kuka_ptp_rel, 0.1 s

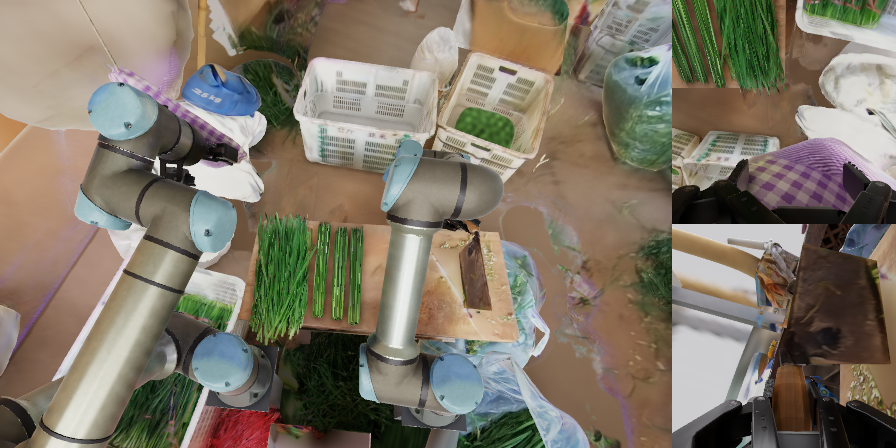R joints 86 -42 82 -41 -148 74, 464 -376 109, -60 -80 -1, -21 17 -96, 33. L joints 73 -127 112 -104 -82 -15, 375 313 438, 51 0 -86, -1 100 0, 88. Camera -127 2 1028, 52 3 -85, 8 -100 1

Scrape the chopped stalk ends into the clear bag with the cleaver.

R: PTP_REL {A1 2.44, A2 -0.05, A3 -0.32, A4 -0.47, A5 2.18, A6 -1.11}
R: GRIP(0.3)
